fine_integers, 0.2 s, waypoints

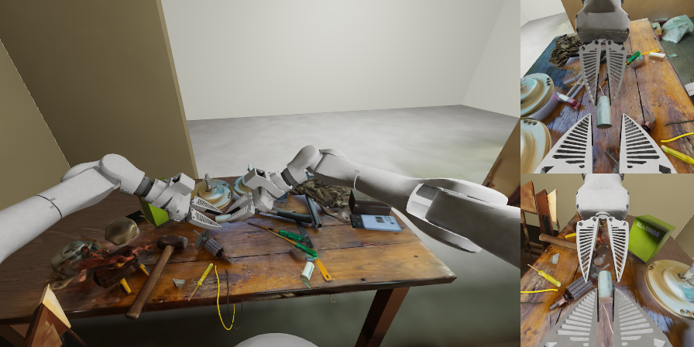R 445 131 110, 4 79 -61, 97 11 21, 24. L 433 178 109, 21 -68 -71, -98 -10 -20, 49. Base. Camera -119 24 595, 87 0 -49, -3 -100 -4
44483,13091,11038,-15299,-18969,-9634,2396,43315,17800,10936,18592,-18279,9521,4908,0,0,0

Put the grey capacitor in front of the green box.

44486,13084,11039,-15306,-18968,-9622,0,43752,17827,11074,18628,-18333,9602,4960,0,0,-1
